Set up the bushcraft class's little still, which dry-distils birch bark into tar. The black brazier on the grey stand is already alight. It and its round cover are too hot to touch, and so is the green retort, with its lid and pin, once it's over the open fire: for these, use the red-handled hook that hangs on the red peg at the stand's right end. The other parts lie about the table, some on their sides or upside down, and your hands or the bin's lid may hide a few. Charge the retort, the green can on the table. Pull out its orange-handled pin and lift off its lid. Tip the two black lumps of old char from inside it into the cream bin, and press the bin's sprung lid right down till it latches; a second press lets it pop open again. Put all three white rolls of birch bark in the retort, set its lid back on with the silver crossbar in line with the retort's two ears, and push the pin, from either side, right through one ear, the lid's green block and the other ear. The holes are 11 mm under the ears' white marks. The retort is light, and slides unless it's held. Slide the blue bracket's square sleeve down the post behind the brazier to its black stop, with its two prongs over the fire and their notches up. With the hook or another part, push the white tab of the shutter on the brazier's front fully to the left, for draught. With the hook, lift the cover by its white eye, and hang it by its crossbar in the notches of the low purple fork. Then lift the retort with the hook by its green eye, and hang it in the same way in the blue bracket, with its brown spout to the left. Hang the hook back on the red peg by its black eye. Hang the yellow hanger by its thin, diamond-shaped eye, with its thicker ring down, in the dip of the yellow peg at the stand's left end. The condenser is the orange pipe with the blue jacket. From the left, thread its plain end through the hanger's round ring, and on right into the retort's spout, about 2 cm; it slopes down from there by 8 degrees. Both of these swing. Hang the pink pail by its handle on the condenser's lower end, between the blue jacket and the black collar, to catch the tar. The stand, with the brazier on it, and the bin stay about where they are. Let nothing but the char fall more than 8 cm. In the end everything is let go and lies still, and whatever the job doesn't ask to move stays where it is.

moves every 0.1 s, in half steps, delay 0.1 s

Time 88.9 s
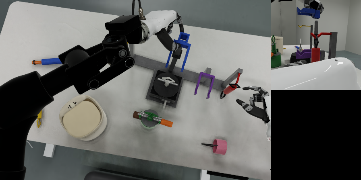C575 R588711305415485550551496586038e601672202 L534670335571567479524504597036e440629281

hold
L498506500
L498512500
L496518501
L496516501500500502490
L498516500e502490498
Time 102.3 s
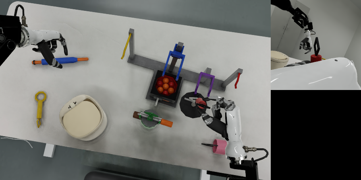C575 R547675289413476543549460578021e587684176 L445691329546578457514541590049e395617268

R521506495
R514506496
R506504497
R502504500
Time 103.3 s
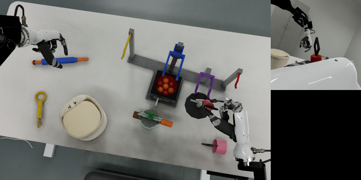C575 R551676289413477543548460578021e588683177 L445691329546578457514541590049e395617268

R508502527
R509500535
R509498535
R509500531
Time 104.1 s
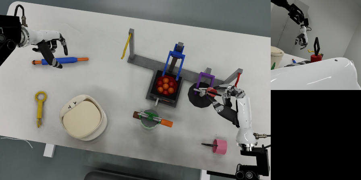C575 R554678299413477543549460578021e589686184 L445691329546578457514541590049e395617268

R498520502
R498524500
R498530498
R496530486
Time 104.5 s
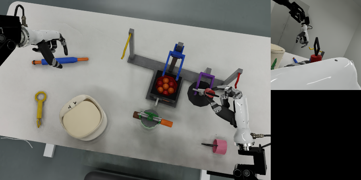C575 R553683299412477542548460578021e587687184 L445691329546578457514541590049e395617268

R493528477
R489518467
R488508463
R493504477
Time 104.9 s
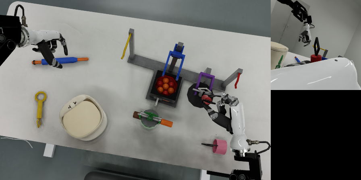C575 R551686293412476542548460578021e586688181 L445691329546578457514541590049e395617268

R499504492
hold
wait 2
R484494486500498502490
R466490475501494504490
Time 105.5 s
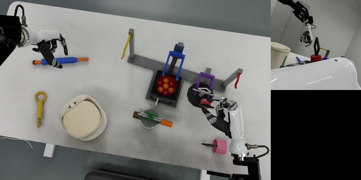C575 R550686291412476542548460578021e585687178 L445691329546578457514541590049e395617268

R438492453501490506490
R422492435501488508490
R408498425499486510490
R401502422499488508490
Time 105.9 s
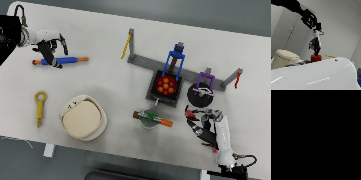C575 R534685278410472533542461582021e581687172 L445691329546578457514541590049e395617268

R400502438501490508490
R402500454501492510490
R427494487501496508490
R449490514
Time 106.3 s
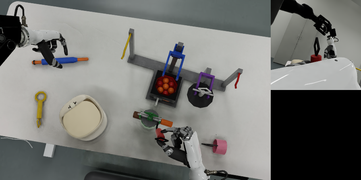C575 R514685269409468527538463585021e575689167 L445691329546578457514541590050e395617268

R474490514
R493492505
hold
hold
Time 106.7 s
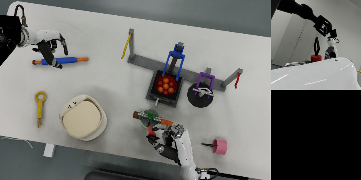C575 R511684270409467527539463584021e572692169 L445691329546578457514541590050e395617268

hold
R504498514500498500490
R508498525
R511494531500498500490
R510492529500496502490
R507482521
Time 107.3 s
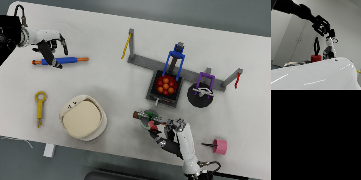C575 R513683276409466525537463585021e573693173 L445691329546578457514541590050e395617268

R504474514
R503470506
R500472502
R500476500
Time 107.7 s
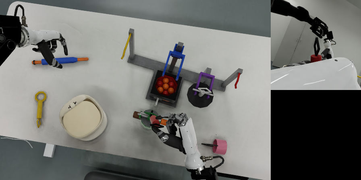C575 R513678277409466525537463585021e575693175 L445691329546578457514541590050e395617268

R500478500
R500470500
R500462500
R501452504
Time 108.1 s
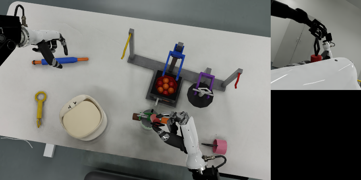C575 R514673278409466525537464585021e576693176 L445691329546578457514541590050e395617268

R499444510500502500490
R515440518502506500490
R534438523504508499490
R538450535502508500490
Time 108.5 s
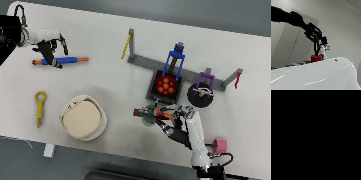C575 R518662282411467530541464584021e578694180 L445691329546578457514541590050e395617268

R533458544502510500490
R523466547504510499490
R513470549504510501490
R506474542502508502490
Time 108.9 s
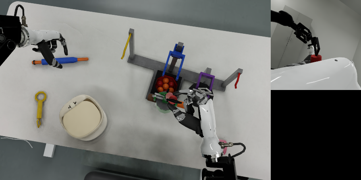C575 R523656293413467537548464580021e579695190 L445691329546578457514541590050e395617268

R503476532502506502490e501506544
R501482522
R500488514
R501494506
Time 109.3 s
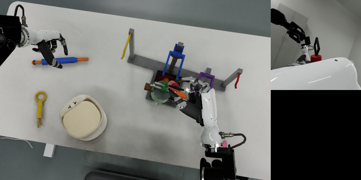C575 R523653297414466539550464579021e579696196 L445691329546578457514541590050e395617268

R502496502
hold
hold
hold
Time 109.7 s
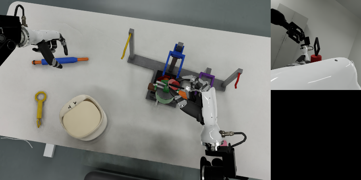C575 R524653297414466539550464579021e579696196 L445691329546578457514541590050e395617268

hold
hold
hold
hold
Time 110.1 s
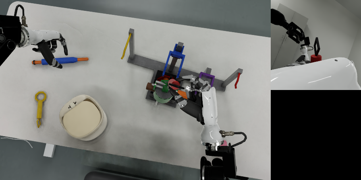C575 R524653297414466539550464579021e579696197 L445691329546578457514541590050e395617268

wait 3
R504500514502500498490
R508500527
R511502533
R511500533
R509502531
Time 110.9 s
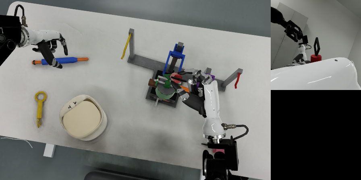C575 R526653304414467539550463579021e579696201 L445691329546578457514541590050e395617268

R506504529
R505510519
R503514510
R501518504
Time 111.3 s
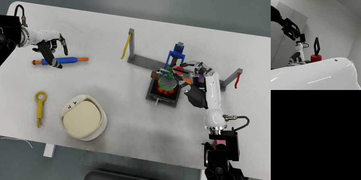C575 R527655307414467538549462578021e579696203 L445691329546578457514541590050e395617268

R500524502
R500530500
R500536500
R496536488
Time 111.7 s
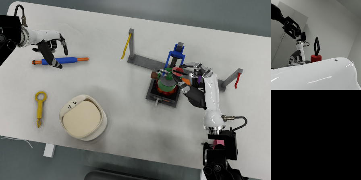C575 R527659307414466538549462578021e578697201 L445691329546578457514541590050e395617268

R493534477
R489522467
R488512463
R493508479
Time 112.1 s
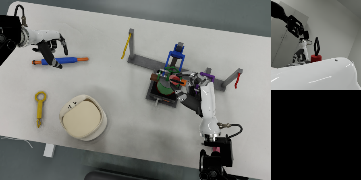C575 R525662301414466538549462578021e577697196 L445691329546578457514541590050e395617268

R499508494
R500506500
R500506500
R500506500
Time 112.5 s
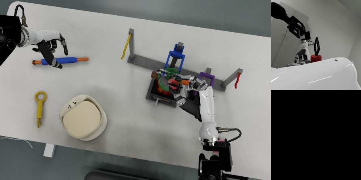C575 R525662300414466538549462578021e577697194 L445691329546578457514541590050e395617268

R500506500
R500504500
hold
hold
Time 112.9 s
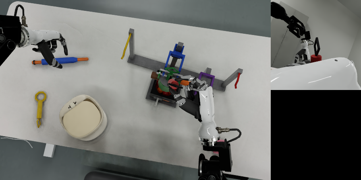C575 R525663300414466538550462578021e577697193 L445691329546578457514541590050e395617267

hold
R515508490494500499490 L493510495504508501500
R529514478490500499490 L486522490510518502500
R556532465482502501490 L476538477517532504500
R573546459476502500490 L469548470521542505500
